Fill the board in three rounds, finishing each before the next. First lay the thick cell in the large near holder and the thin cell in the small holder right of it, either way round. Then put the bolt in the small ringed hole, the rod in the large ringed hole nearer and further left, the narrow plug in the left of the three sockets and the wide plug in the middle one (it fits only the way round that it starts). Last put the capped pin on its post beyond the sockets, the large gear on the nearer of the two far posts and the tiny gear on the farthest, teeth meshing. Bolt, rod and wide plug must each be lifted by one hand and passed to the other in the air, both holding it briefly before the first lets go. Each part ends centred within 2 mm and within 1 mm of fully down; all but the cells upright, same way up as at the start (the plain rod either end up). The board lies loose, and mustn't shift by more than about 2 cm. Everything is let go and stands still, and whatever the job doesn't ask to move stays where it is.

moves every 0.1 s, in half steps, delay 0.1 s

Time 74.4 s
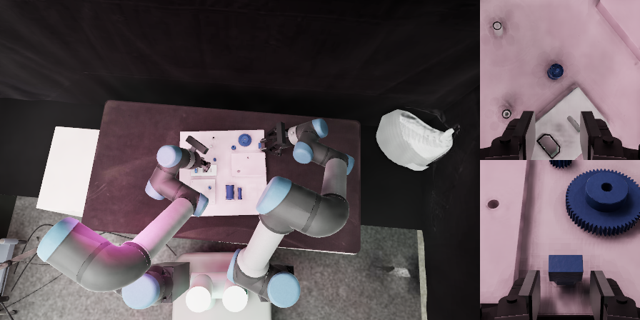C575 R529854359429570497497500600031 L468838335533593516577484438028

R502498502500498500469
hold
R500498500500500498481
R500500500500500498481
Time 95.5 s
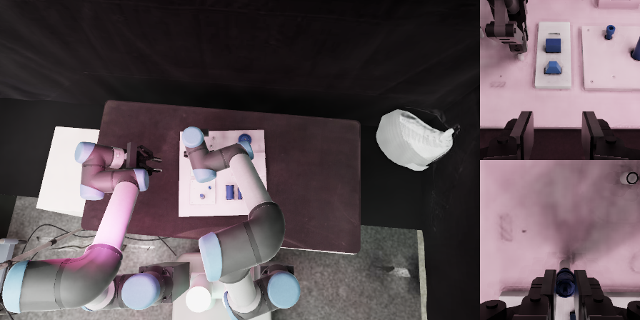C575 R462848342500600500600500504011 L423822328571571501503499400030

R502502502
hold
R502504502
R502506502
R502506502
R502506500
R502506500
R502506500
R502508500
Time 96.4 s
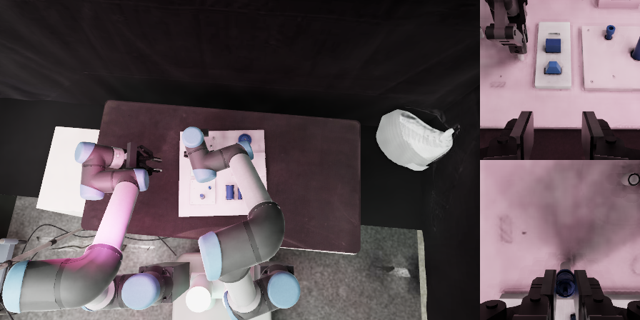C575 R462848342500600500600500504011 L423822328571571501503499400030

R502508500
R502508498
R502508498
R502508498
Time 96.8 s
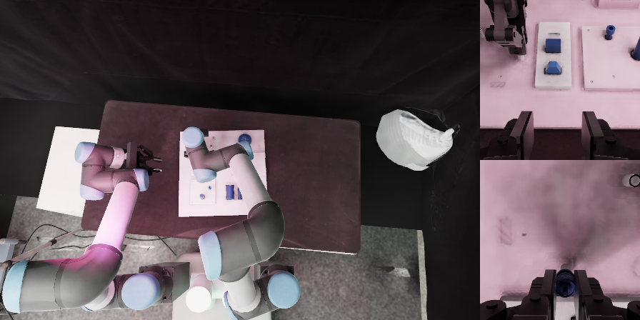C575 R462849342500600500600500504011 L423822328571571501503499400030

R502508498
R502508498
R502508498
R502508498
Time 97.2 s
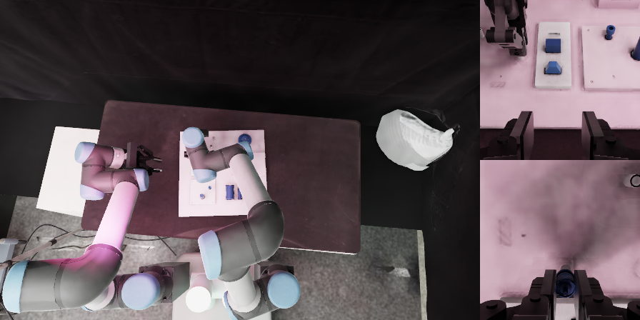C575 R462850342500600500600500504011 L423822328571571501503499400030

R502508498
R502506498
R502506498
R502506498
R502506498
R502506498
R502506498
R502506498
R502506498
R502506498
R502506498
R502506498
R502506498
R502506498
R504506498
R504506498
R504506498
R504506496
R504506496
R506506496
R506506496
R506506496
R506506496
R504506498
R504504498
R504504498
R504504498
